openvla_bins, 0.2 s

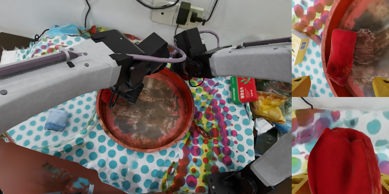R 153 -120 656, 9 -19 98, 98 21 -5, 58. L -85 -36 513, -28 3 96, 85 47 23, 71. Camera 563, 6 -44 -90

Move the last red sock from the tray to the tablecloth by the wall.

122 126 132 128 128 128 47 126 133 135 129 130 133 195
